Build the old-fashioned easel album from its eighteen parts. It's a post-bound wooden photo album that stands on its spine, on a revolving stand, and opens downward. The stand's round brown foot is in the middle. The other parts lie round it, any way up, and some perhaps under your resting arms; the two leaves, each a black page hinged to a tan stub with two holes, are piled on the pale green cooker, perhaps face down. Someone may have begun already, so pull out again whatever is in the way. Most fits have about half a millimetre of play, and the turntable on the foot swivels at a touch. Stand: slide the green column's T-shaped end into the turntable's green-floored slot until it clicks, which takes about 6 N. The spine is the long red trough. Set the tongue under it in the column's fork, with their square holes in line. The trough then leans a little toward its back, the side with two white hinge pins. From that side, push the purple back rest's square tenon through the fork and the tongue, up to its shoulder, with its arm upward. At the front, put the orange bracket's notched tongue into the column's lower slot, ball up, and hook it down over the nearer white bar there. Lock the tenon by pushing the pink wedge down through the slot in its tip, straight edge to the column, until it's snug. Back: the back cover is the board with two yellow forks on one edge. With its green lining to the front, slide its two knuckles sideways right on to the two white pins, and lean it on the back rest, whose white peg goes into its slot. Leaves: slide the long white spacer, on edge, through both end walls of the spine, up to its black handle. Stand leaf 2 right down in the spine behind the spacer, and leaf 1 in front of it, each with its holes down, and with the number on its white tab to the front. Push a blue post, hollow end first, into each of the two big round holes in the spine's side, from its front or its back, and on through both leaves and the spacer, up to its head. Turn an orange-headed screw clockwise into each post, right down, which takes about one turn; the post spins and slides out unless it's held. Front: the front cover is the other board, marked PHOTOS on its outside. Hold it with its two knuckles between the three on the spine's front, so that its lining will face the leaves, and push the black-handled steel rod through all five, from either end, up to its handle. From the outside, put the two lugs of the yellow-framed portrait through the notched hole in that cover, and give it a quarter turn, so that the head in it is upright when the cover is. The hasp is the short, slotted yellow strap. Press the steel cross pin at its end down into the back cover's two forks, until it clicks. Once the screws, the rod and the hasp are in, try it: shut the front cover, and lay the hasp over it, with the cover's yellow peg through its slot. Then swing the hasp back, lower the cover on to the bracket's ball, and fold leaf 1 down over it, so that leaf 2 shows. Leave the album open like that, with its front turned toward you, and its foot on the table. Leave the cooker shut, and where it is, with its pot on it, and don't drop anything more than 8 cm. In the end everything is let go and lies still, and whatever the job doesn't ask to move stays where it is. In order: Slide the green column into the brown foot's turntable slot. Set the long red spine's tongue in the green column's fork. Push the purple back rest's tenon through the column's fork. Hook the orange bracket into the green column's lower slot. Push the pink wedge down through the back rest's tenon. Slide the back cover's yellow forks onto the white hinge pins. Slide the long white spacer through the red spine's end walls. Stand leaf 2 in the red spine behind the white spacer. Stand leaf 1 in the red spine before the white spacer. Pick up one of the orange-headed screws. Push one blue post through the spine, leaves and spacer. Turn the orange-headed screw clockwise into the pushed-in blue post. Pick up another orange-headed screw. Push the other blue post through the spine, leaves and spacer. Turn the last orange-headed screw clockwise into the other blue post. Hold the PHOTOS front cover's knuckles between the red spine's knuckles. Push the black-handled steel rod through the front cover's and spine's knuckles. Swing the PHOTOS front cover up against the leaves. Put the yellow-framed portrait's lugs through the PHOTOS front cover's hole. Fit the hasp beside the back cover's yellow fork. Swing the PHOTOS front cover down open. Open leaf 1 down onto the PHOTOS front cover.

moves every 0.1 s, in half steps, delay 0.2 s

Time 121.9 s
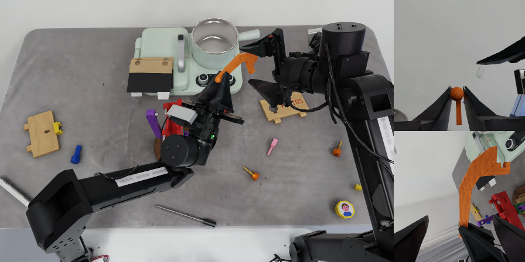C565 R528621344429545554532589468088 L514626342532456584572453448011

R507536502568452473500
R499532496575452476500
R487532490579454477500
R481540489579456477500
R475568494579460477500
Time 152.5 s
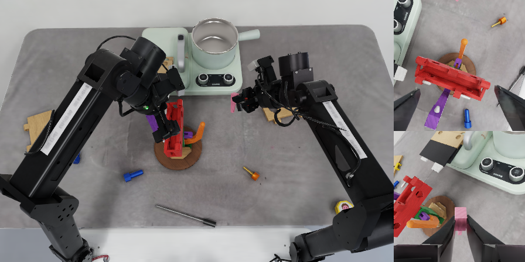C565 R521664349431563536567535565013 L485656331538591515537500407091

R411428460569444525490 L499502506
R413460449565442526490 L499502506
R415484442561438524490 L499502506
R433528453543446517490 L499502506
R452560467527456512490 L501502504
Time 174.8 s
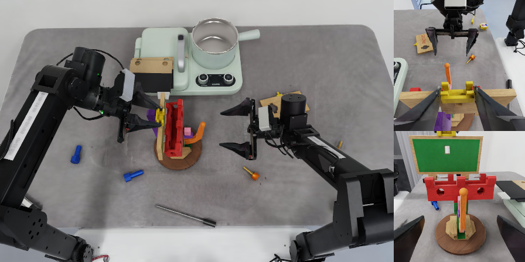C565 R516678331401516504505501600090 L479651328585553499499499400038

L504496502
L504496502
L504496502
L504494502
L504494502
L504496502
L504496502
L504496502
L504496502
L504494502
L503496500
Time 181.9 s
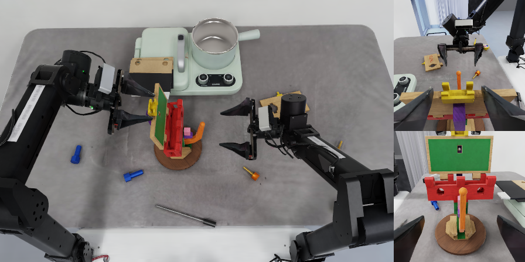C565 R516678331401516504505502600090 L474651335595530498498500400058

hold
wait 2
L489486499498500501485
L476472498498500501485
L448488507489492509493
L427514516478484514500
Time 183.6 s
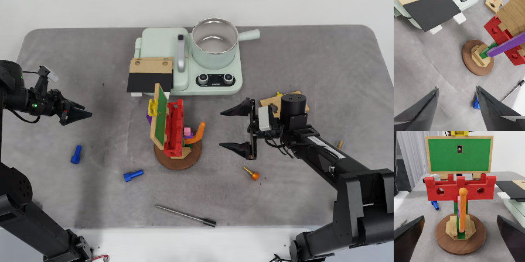C565 R516678331401516504505502600090 L421673343566572521570452448044

L382556452447438520500
L383554443447436520500
L387552435447434520500
L390552429449434519500
L393552420452434519500
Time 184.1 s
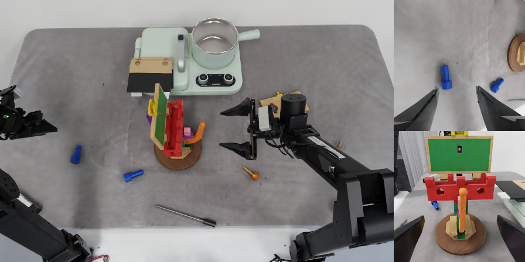C565 R516678331401516504505502600090 L392686332543589515589456511044

L398550417453436521500
L410548415455438520500
L419546414459442519500
L436540423465452517500
L446534433469458516500
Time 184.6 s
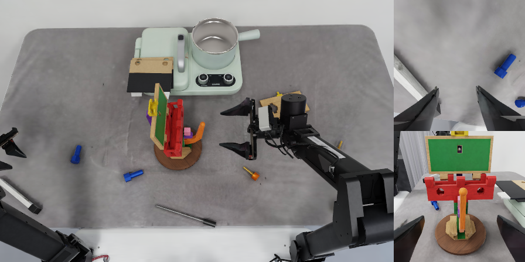C565 R516678331401516504505502600090 L367699311525597497571484569044

L462526451476470511500
L471520459482476509500
L485510477489488506500
L491504489494496502500
L496502495
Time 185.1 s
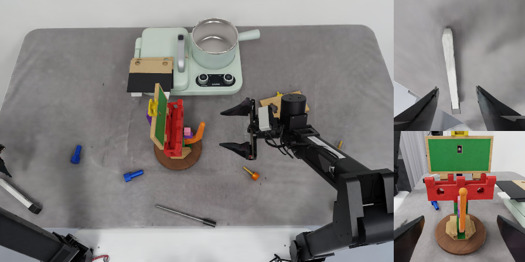C565 R516678331401516504505502600090 L360704302520597489556498583044

L496502495
L496500495
L496500495
L496500495
L496500495
L496500495
L498500497
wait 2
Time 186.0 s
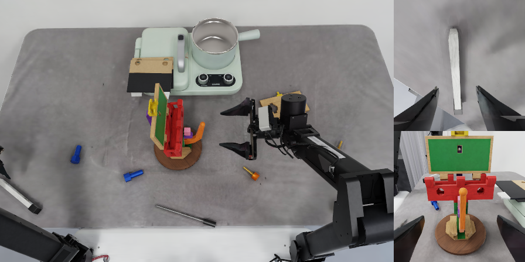C565 R516678331401516504505502600090 L360704301520597488556499583044

hold
L504518495498500501490
L508534494498500501490
L505528496500500503495
L502522499
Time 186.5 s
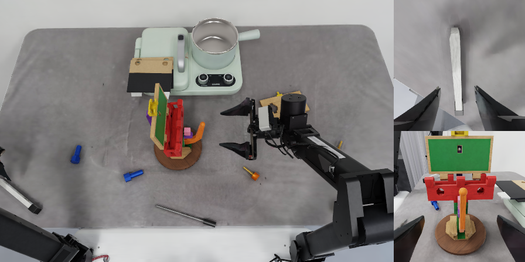C565 R516678331401516504505502600090 L361707300521597486556500583035

L504524499
L504524499
L503520500
L500514500
L502512499
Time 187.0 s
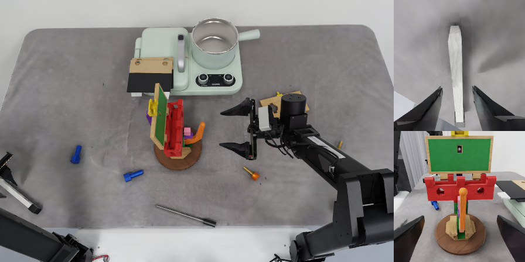C565 R516678331401516504505502600090 L362713299520597487556500583035

L503514500
L502516499
L503516500
L503510500
L500504500
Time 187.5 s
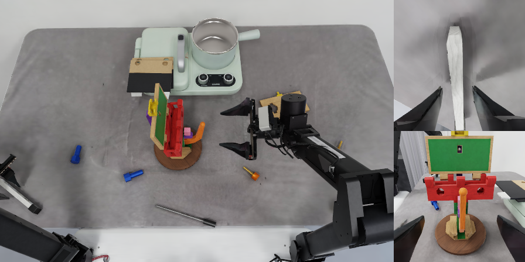C565 R516678331401516504505502600090 L363716299519597487556500583035

hold
hold
L500502500500500500465
L500502500500500500465
L500502500500500500481
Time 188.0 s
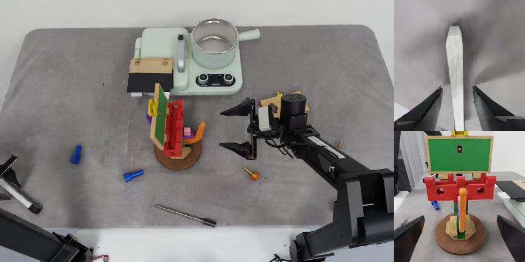C565 R516678331401516504505502600090 L363716299519597487556500583019

L500502500500500500489
L501502502500500500489
L500502500500500500489
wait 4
R482490506507508492460 L501474502
R463480514511516484460 L501448502
R443464518516530478474 L507428542516508511490
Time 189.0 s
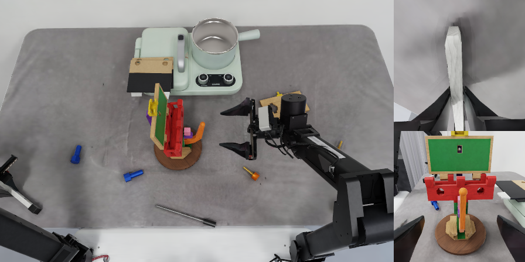C565 R515678332402517506506501600076 L363715299519597487556500583012

R435458520516542478493 L513426583532516518490
R439452512512550483500 L521424613545520519490
R448456505509556488500 L523424621550522519490
R466458496505560496500 L531420620552522515490
R480458493504562502500 L539416619553524513490
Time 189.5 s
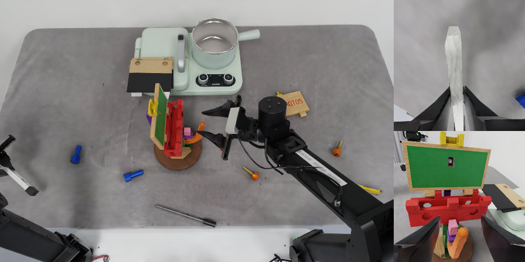C565 R499669332412531535532486594050 L366699317506599508567489574012

R497458492501564512500 L544412613550524509490
R508458491501566517500 L550408611549524508490
R520456497501566524500 L559404603549526505490
R530452502502564532500 L566402598550528502490
R532454508503556533500 L573400592548530501490
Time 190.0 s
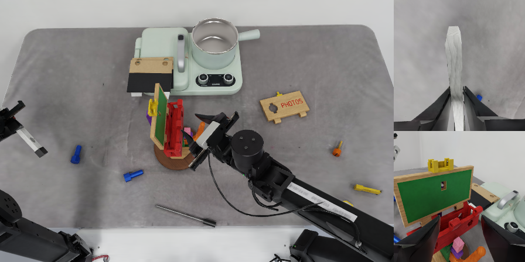C565 R495660328435525572571487569050 L378679342505590544581471551012

R530456512503546533500 L580400587547530499490
R525464513502534526500 L590400577546532497490
R520470513501526522500 L595398571545534496490
R512478509501516514500 L603400562542536496490
R508486504502508509500 L608402556541538494490
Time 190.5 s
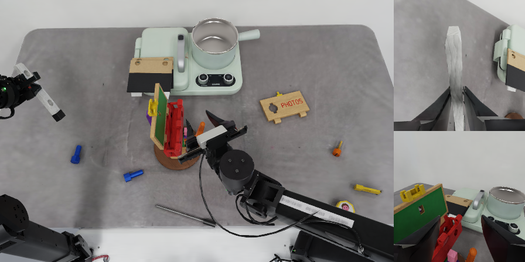C565 R499652330458513590591502542050 L397659361520571568589458517012

R504490502502504506500 L616406542540540492490
R504492502 L620410534537540492490
R504494502 L627416524534542492490
R504496502 L629420517534544492490
R504496502 L634432503531544491490
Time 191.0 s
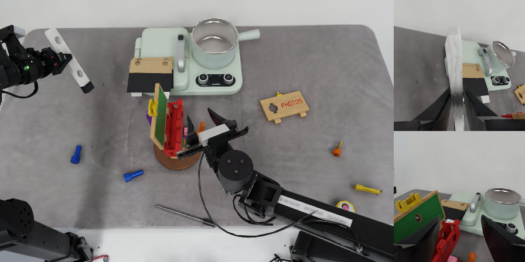C565 R500651331460512591591504540050 L425640370546550573586453478012

R506496501 L635440495530544492490
R506496501 L637448481527544492490
R506496501 L636454474525544493490
R504496502 L635464462521544494490
R504494502 L633474456519544495490
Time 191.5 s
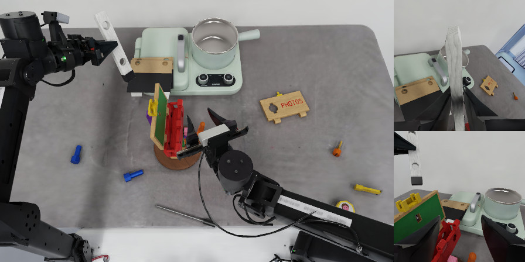C565 R500651331460512591591504540050 L458630367573534560568455442012

R503496500 L622482449519542495490
R503496500 L614488445518538497490
R503496500 L594494448516532498490
R503496500 L579494452513528497490
R503496500 L555494463510520497490
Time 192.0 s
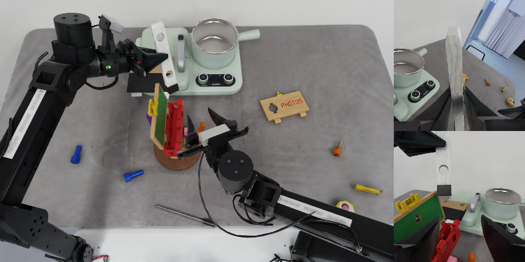C565 R500651331460512591592504540050 L487629355589528537545460420012

R503496500 L542492470510516497490
R503496500 L521490484509508498490
L508486491508504497490
L502486496506502498490
L502486496506502498490
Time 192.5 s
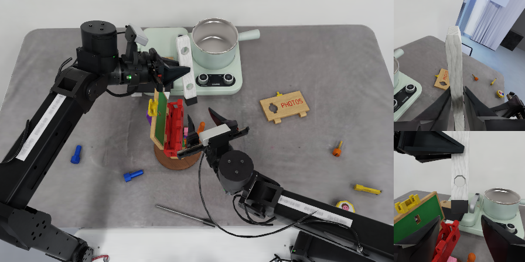C565 R500651331461511591592505539050 L495631350592527529538462415012

L502486496506502498490
L502484496506502498490
L502484496506502498490
L502484496506502498490
L502486496506502498490
L502486496506502498490
L500486497
L502486499
L502486499
L502488499
L500490497
L500490497
L502490499
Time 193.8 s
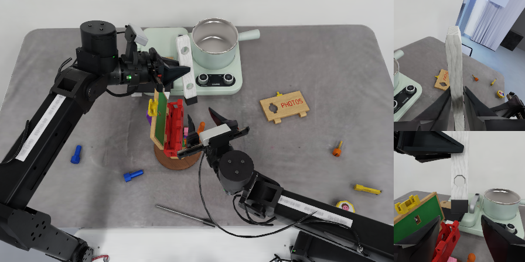C565 R500651331461511591592505539050 L495630350592527529538463415012

L503490498
L500490497
L500490497
L502490499
L502490499
L500490497
L500490497
R492504516 L502490499
R486508531499500498500 L502490499
R488506524 L500490497
R487502520 L500490497
R486500521 L502490499
R484502522 L502490499
R486502518 L500490497
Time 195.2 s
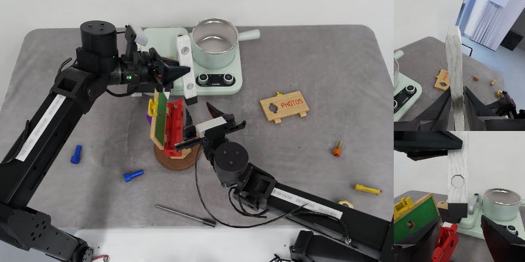C565 R498652337462512592592505538050 L495630350592527529538463415012

R490500513 L500490497
R490500510 L502490499
R490500513 L502490499
R488500514 L500490497
R490500513 L500490497
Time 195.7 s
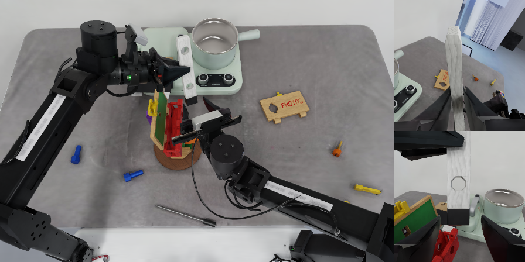C565 R497653340462512592592505538050 L495630350592527529538463415012

R493500508 L502490499
R495500504 L502490499
R496500501 L500490497
R494500499 L500490497
R494500499 L502490499
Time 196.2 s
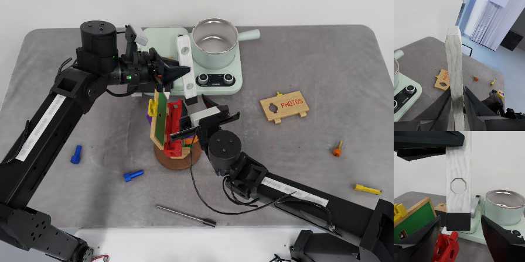C565 R496653342462512592592505538050 L495630350592527529538463415012

R496500501 L502490499
R496500501 L500490497
R496500501 L500490497
R496500501 L502490499
R496500501 L502490499
L500490497
L500490497
L502490499
L502490499
L500490497
R500502500499500498460 L500490497
R500502500499500498460 L502490499
R500502500499500498464 L502490499
